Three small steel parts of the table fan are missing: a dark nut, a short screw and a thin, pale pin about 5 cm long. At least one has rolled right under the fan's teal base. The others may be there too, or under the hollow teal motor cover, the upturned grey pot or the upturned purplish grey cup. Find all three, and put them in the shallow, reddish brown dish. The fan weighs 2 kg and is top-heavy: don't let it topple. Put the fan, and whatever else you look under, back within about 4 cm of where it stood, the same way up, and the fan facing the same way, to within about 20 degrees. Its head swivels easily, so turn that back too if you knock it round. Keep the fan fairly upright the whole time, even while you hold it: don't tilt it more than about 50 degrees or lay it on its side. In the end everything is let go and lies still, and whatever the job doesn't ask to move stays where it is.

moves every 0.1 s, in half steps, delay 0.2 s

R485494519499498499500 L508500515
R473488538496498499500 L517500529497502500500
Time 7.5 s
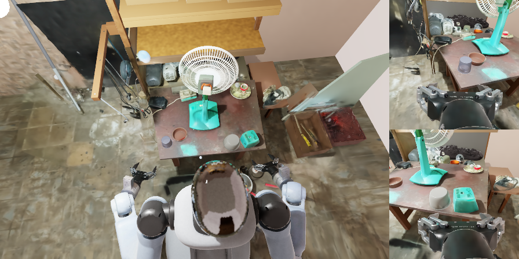C565 R589782340472559576594501534104e589741195 L428783329516561578598500480104e443742188

R449472570496494499500e654476567 L524498539496504502495e434506523
R434464588496492496500e751410615 L523496543497504503495e427502525
R419474586488488492500e761384678 L527500539497506503495
R417476589486490492500e705400723 L527498539
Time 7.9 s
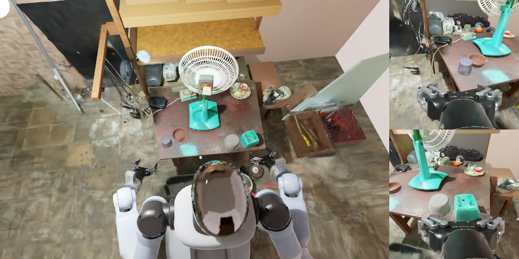C565 R583778351472560575594502534104e605740206 L430783335515563576598501480101e436744192

R415470593493492493500e629442725 L527500539497504500500e370450534
R424466593500494494500 L527504536493504502500e359440546
R419464589510500498495 L524510530493506504495
R417458589517504499495e478564635 L524506533496506502495
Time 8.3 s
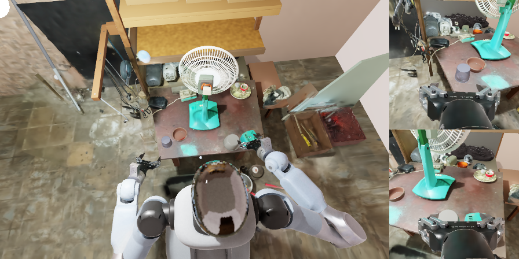C565 R566772369470566569592502538104e641726244 L434782343516564575598501479098e417740198

R399460578523506505490e448590611 L522502537496504502494e414470568
R401456577533510506493 L521502539e418470573
R393464562537514510488 L522502537496504502500
R398468553540518510491 L522504537496504502500
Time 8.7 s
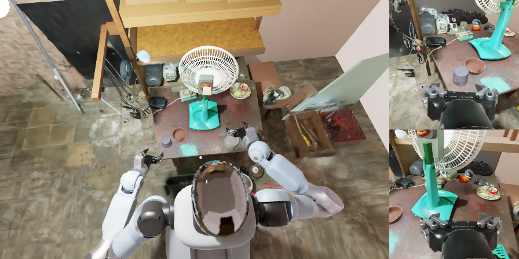C565 R550764387474555579594497533096e635739270 L439783351517567573597501477092e398734211

R401476541540518510487e408572554 L521500542497504503500e447482580
R406480538540518510491e410560550 L521500539e449476581
R409482538541518509487 L518504539497504503494
R411484540541518509491 L520510538496502502494
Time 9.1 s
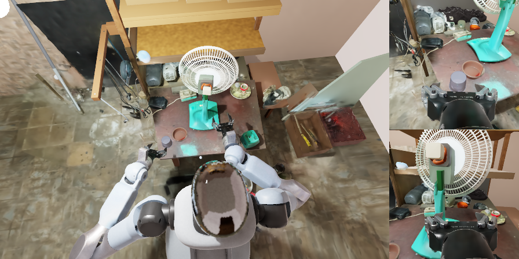C565 R528755399485521597599496516081e612760282 L443783359517569571597502475091e387731227

R423490556533516506489 L515518536497502503494e477494566
R439492574527514503493e395526547 L515524533e477488560
R468494575516508501500e432510540 L508534524
R489506567 L508540518
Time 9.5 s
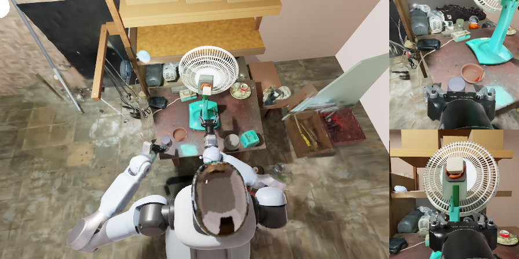C565 R512749410496494600600499504068e593768291 L447786366517570569596503473084e383731239

R507498539 L503526508e494494521
R502498513 L501510501e489484515
hold
hold
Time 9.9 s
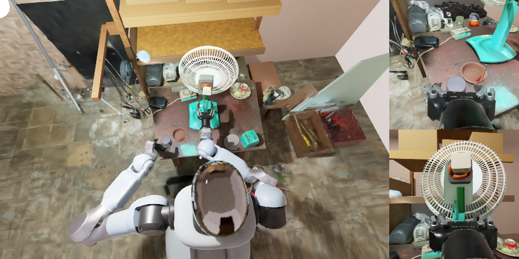C565 R511750418497492600600499503067e586769296 L448791368518570569596502473084e382731243

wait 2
R499498521 L502518507
R499498542 L503536511
R503492552 L505544513e498502526
R503492552 L505544513e493494531
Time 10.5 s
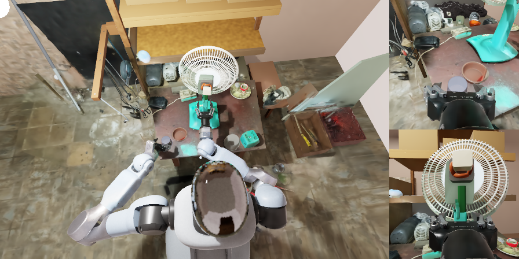C565 R510750420497493600600499503067e585769297 L448793369517570569596503473084e381731245

R503492547 L500542511
R504492539 L503540511
R504494523501500499460e504488523 L504522507499500499460
R503496508503500500460e506490514 L503508503499500499460e495494511
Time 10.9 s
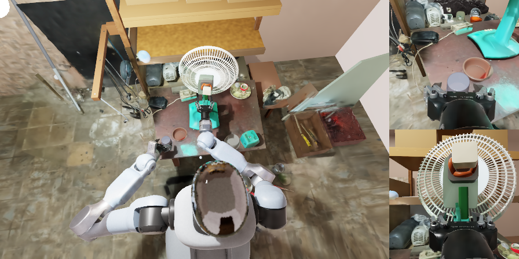C565 R510749430497492600600499503067e583767302 L448801372517570569596503473084e381732249

R503500500500500500460 L501500501500500500460e493490510
R503502500499502499463 L499500499499500501460
R500502500500500500468 L500500500500500500460
R500502500500500500467 L500500500500500500460
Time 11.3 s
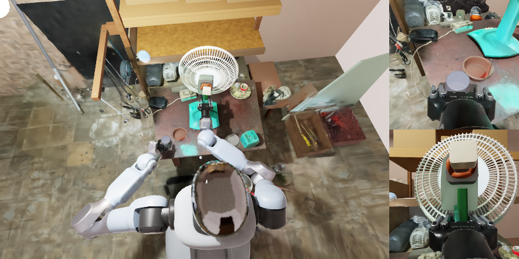C565 R510748432497492600600499503034e583765305 L449803373518571569596502473060e382733250

R500502500500500500467
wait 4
R500478500 L500482500
R500456500 L500466500
R507430498504500501490 L508458491
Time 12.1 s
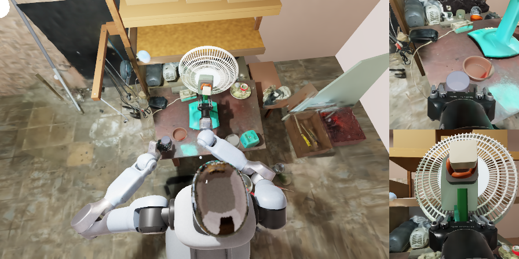C565 R510748432497493600600499503034e583765305 L449803372517571568596502473060e381731250

R513406498510500501490 L516462480e478456509
R548404490513504504490 L529480464e479456508
R579410483514506505490 L535492456
R603428481513508507490 L545502449
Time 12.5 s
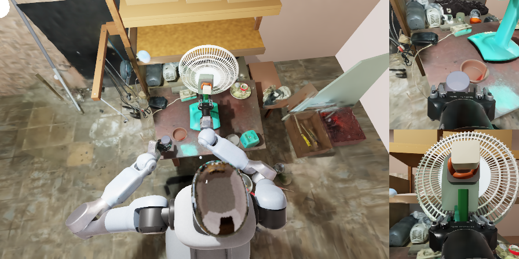C565 R512745431496496600600496503034e586764305 L450796370517571569597502474060e379727250

R604444482510506507490 L545502452
R601444485511504505490 L551500463
R601438488513504504490 L558500470e512528508
R605438494513506504490e550490459 L563500485e518540519
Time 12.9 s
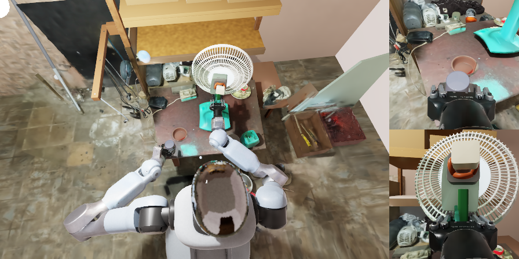C565 R531743428501496600600497499034e598763299 L458796361516571569596503474060e379726250

R606440498511506505490e542492458 L565496498
R606442501513508504490 L564496511
R608440505513508504490 L563496518
R579462506513504504490 L557498521e530544550
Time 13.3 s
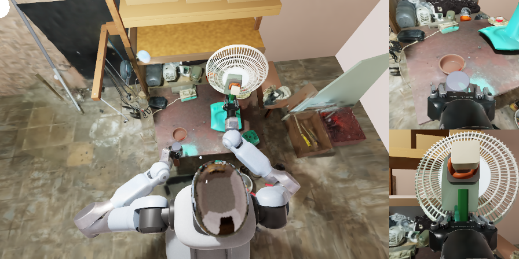C565 R551743427504496600600497496034e609760290 L469796359517571568596503474060e383735253

R553484505514502502490 L554502521e523532557
R521502504511502502490e495510482 L534516516
R513506501510502501490e485516486 L519530506
R506498503509500503490 L503536500e493490516
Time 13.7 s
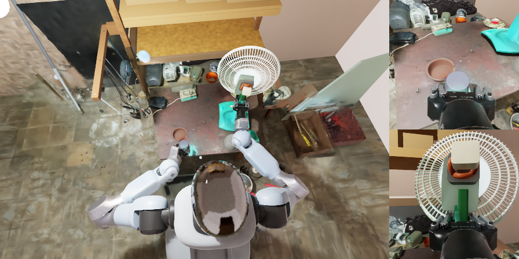C565 R565748428507494600600498493034e615758284 L481797363517571569596502473060e389745261

R504506501 L501534499e491486519
R504504501 L497520500
R504502501 L499508501
R504500501 L497506500
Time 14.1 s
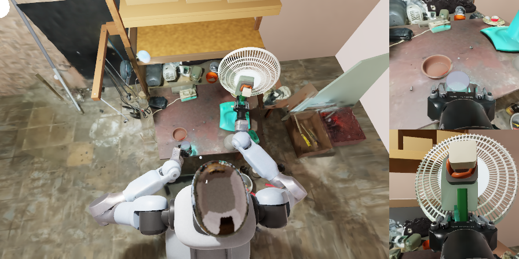C565 R565748428506490599600500494034e614760283 L482802363518570569596502473060e389745263

R504500501 L497506497
L497506497
L497506500
L497506500
L497504500
L497504497
L497504497
L497504497
L497504497
L497504497
L499504499499500501524
L499504499499500501524
L498480493500500500521
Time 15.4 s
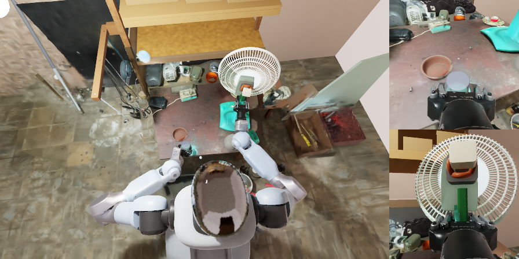C565 R565748429506490599600499494034e614760283 L482802363518570569596502473061e389744264

L501450490503502497506e478470512
L486432492501500499494e468452514
L472424495497498500493
L438450516493494502473
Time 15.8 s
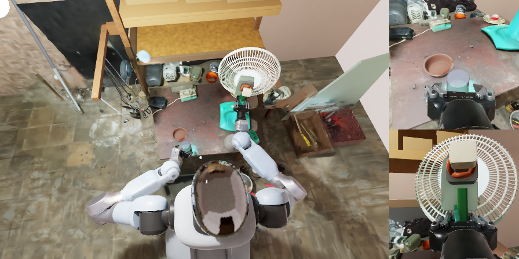C565 R566748429506490599600499493034e614760283 L479800360517572567596502474082e387741264

L408482537489488503477
L390502545487486505463
L391504546486486503475e475442509
L409524538489488503473e483458512
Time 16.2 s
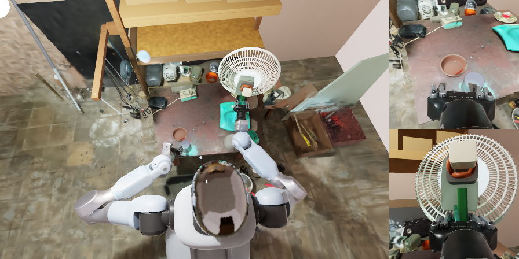C565 R566748429506490599600499493034e614760283 L465795362512578561598501479054e380730265

L432540535493492504485
L468554514496496502490
L490546507
L507528498e502502507
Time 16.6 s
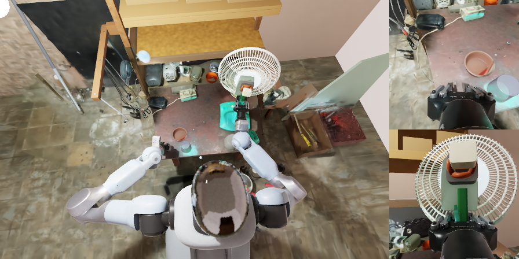C565 R566748429506490599600499493034e614760283 L448801368505583555599503486024e377723265

L508508500e499496510
L506492505
L506492505
L506492505
